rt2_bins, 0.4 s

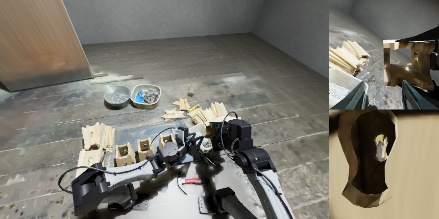R 250 -167 307, 79 20 -59, -56 -16 -81, 80. L 233 -96 284, 66 -75 4, -64 -53 56, 50. Camera -121 55 862, 67 1 -75, 4 -100 2

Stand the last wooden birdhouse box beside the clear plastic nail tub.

0 129 128 129 128 127 128 154 144 111 129 130 136 115 124
